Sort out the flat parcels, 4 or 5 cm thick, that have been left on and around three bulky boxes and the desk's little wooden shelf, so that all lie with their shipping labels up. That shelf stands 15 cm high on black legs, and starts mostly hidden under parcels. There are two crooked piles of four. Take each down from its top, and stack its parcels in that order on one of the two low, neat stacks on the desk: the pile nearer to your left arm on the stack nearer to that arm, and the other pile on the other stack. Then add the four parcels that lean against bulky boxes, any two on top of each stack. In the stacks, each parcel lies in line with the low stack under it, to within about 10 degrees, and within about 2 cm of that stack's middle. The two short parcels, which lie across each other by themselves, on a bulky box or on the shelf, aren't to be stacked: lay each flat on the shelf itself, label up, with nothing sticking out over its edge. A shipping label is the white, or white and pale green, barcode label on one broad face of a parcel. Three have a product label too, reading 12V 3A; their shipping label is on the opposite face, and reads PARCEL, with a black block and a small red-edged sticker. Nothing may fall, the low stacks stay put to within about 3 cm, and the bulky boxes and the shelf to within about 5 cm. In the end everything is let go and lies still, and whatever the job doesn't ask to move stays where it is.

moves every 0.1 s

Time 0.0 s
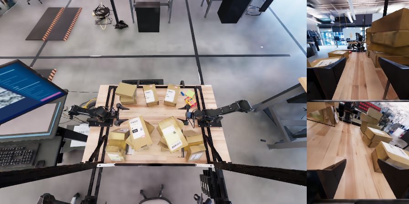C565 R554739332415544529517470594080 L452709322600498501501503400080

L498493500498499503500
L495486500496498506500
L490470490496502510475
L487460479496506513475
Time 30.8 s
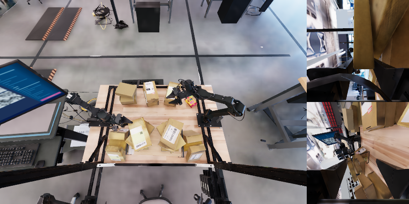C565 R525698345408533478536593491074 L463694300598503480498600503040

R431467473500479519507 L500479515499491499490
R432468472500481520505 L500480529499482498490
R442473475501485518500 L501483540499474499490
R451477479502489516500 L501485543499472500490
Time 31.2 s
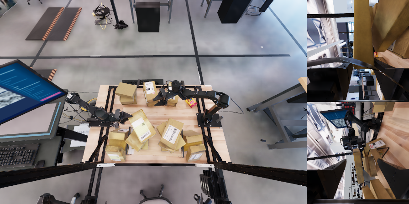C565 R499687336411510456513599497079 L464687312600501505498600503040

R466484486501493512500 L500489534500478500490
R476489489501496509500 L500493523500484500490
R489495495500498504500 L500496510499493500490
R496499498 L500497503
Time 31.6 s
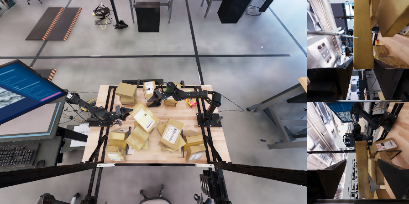C565 R490684332413502451502600499079 L464685320597502525497600503040

hold
L500497500
hold
L500498500
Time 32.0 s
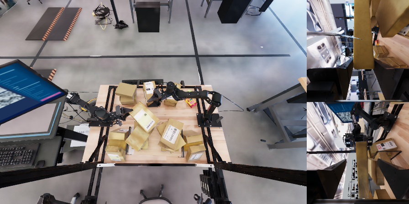C565 R490684332413502451502600499079 L464685320597502524497600502040

hold
hold
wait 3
R494501500501501500500
R488501499502501499500
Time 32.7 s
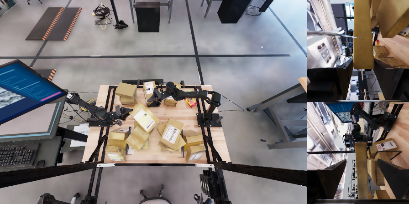C565 R490684332413502451503600499079 L464684320597502524498600502040

R480500492
R476500487
R478500486
R482500490
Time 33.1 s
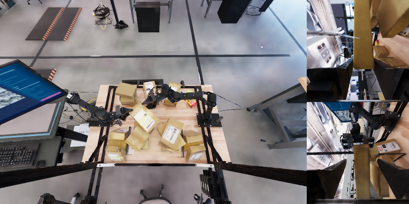C565 R480685328413504451504600501079 L464684320597502524498600502040

R490499495500500500484
R495500498500500500484
R499500499500500500466
R500500499500500500474
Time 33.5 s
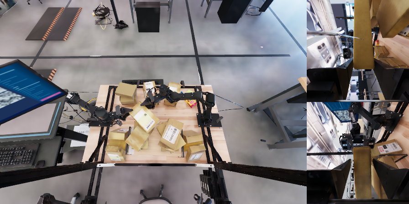C565 R478685327413504451504600501048 L464684320597502524498600502040

R500500500500500500485
hold
hold
hold
hold
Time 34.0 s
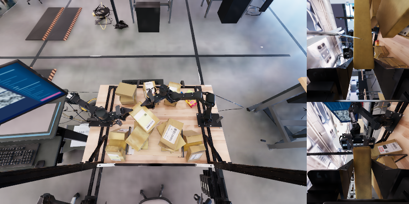C565 R478685327413504451504600501041 L464684320597502524498600502040

R500500500500500500485
R500500500500500500485
R500500500500500500486
hold
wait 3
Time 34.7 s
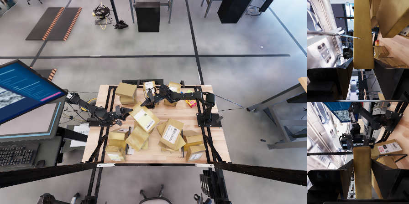C565 R478685327413504451504600501040 L464684320597502524498600502040

L500500500501500500514
L500500501500500500512
L500500500500500500509
hold
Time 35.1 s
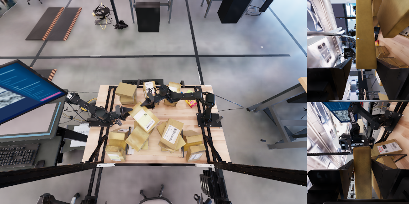C565 R478685327413504451504600501040 L464684320597501524498600502051

hold
hold
L499501500500500500514
L497501499500500500514
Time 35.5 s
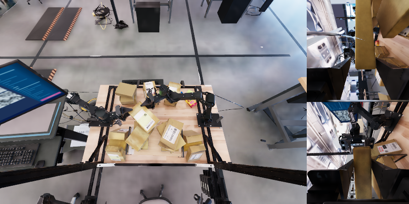C565 R478685327413504451504600501040 L464684320597501524498600502060

L486500496500500500523
L475499494500500500516
L469501492500500500509
L468500492
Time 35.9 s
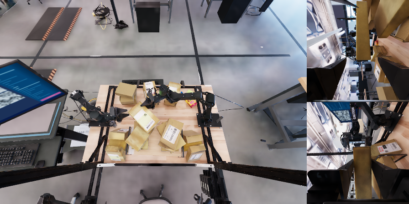C565 R478685327413504451504600501040 L454684317597501523499600502079

L480500495
L493500499
hold
hold
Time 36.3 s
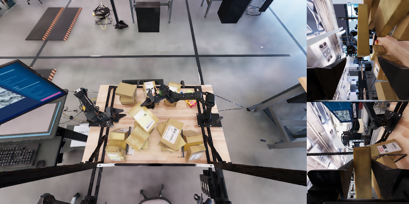C565 R478685327413504451504600501040 L450683317597500524500600501079

hold
R503503510499502498490
R505506521498503497490
R510513540496507495490
R514517554494510493490
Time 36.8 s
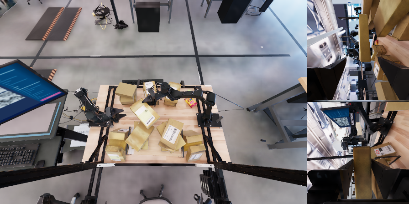C565 R480687335410506456508600498040 L450683317597500524500600501079

R519521565496513493490
R521522568498513494490
R522525570501515495490
R523525570503516495490
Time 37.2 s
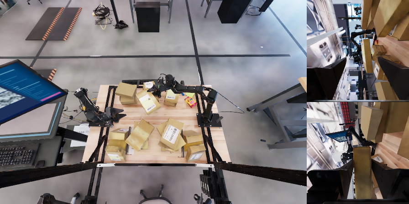C565 R491697366404513477516598492040 L450683317597500524500600501079

R520525568505516496490
R518525566506516496490
R512522558507515497490
R507518549508513498490
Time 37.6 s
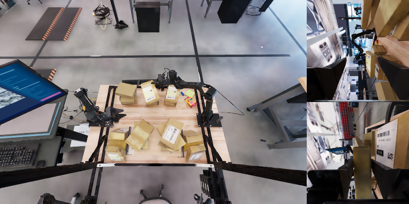C565 R498707391402520499520598497040 L450683317597500524500600501079

R502511533507508499490
R501508523505505499490
R500504510502502500490
R501501503
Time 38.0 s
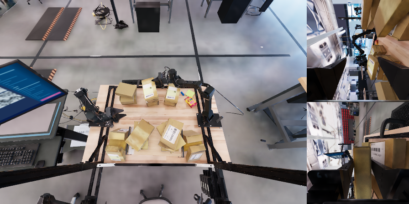C565 R498710399402521507521598501040 L450683317597500524500600501079

R500501500
hold
hold
R499499507499497500490
R497498513499493499490
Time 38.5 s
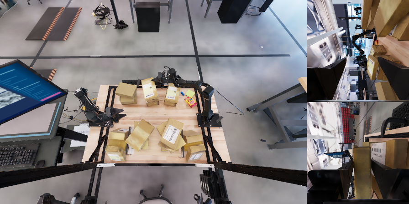C565 R498710400402520504520598501040 L450683317597500524500600501079

R498506510499495500490
R499514503
R499519499
R500517500
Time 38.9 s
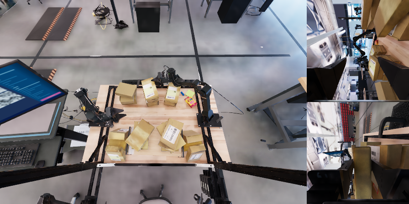C565 R497715402402520501520598501040 L450683317597500524500600501079

R500511500500500500514
R500506500
R498503499502500492509
R496502499503500485500
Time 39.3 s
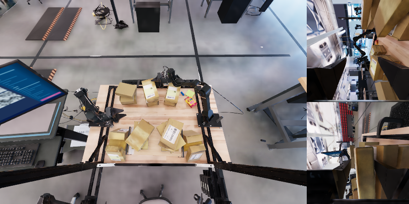C565 R497717402403526501526597502052 L450683317597500524500600501079

R495500498505500479510
R495499499505500477510
R495498498504499478511
R496500499504500481505
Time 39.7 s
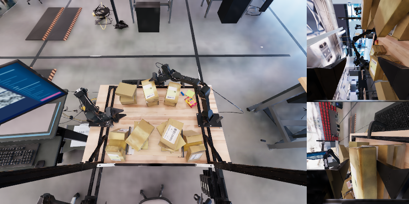C565 R495716401416553502553584508065 L450683317597500524500600501079

R506502501502500490500
R515502503501500497500
R521502505
R522501505
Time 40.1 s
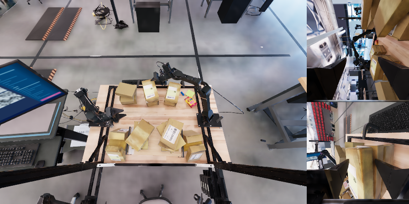C565 R501716403419558503558581509066 L450683317597500524500600501079

R528493503
R533487502
R521490501
R507498500
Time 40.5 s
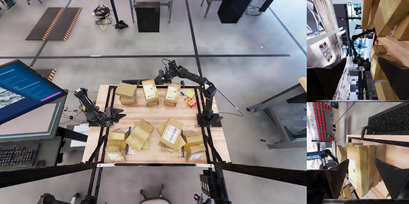C565 R510711404418557503557581509066 L450683317597500524500600501079

R500503498
R500502500
R500502500
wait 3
R505498490498501500500
R510493481497502501500
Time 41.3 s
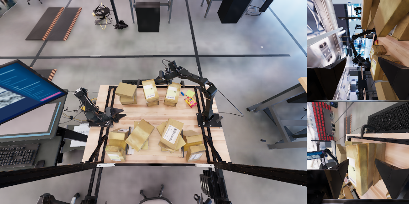C565 R512711401418558503558581508066 L450683317597500524500600501079

R517488461495502503500
R523486447494502504500
R526485435493500505505
R527485431493498506505
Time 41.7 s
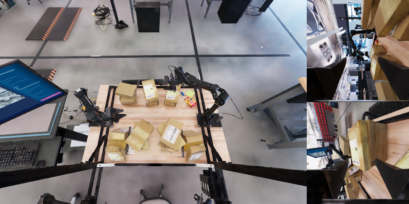C565 R520705379415553499553585500069 L450683317597500524500600501079

R528487428493495508506
R528487428494493510500
R528487428495491511505
R529487428495489513500
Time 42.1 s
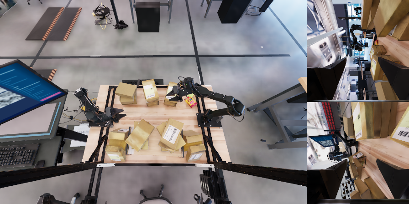C565 R531700349409540487541591498075 L450683317597500524500600501079

R531488428495486514505
R532488429495484515500
R534488431496481517500
R536489434497480518500
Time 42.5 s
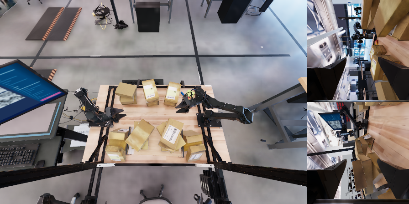C565 R544695321409518463519598499079 L450683317597500524500600501079

R533491445498481515500
R529492455499483513500
R522494470499488509500
R516495478499491507500
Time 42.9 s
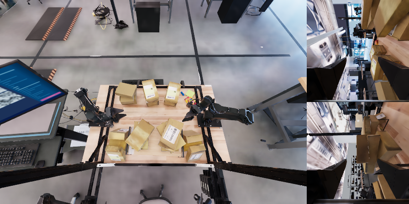C565 R554692304417503445503600500079 L450683317597500524500600501079

R507498491500496503500
R503500497
hold
hold
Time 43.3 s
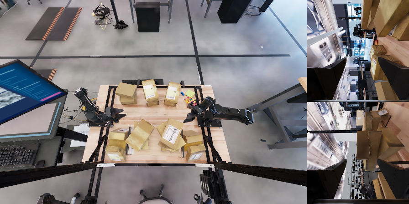C565 R555691303418501443502600500079 L450683317597500524500600501079

hold
hold
R491499493
R483499485
R477498483
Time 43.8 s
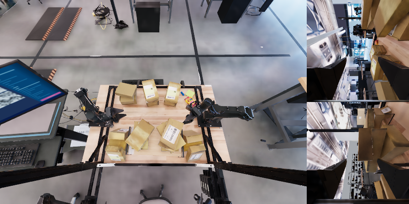C565 R551691299418501442501600500079 L450683317597500524500600501079

R476499483
R480499486
R485499490
R491501496500501500489
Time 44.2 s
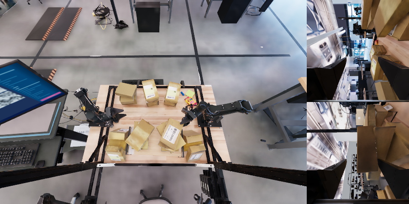C565 R543691294418502442502600500077 L450683317597500524500600501079

R496503498500501500489
R499505499500501500480
R499505500500500500486
R500505500500500500480
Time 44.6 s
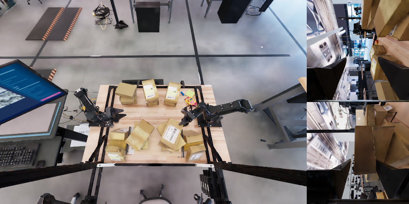C565 R543693294418502443502600500054 L450683317597500524500600501079

R500504500500500500487
R500504500500500500474
R500501500500500500480
R500500500500500500483
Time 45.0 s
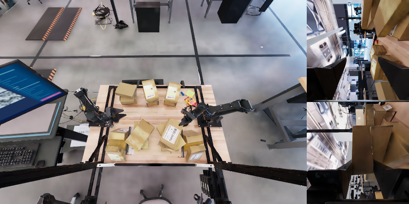C565 R543694293418502443502600500043 L450683317597500524500600501079

R499499500500500500483
R500500500500500500483
hold
R500499501
R500492500
R500485500
R500481500
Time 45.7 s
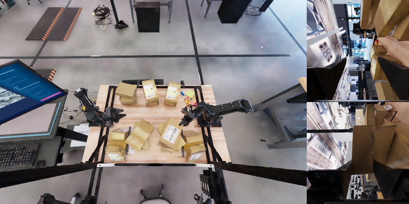C565 R543691293418503443503600500043 L450683317597500524500600501079

R500480501
R497480510505509506490
R495479520511517512490
R493477536521528517490
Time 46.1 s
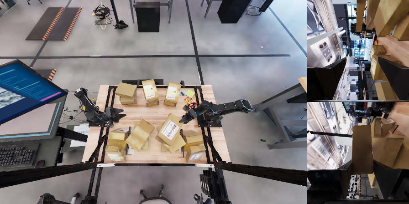C565 R541683299410499457494599512043 L450683317597500524500600501079

R493476546528534518490
R496480552534537512490
R499483554537537506490
R503490551540534497490
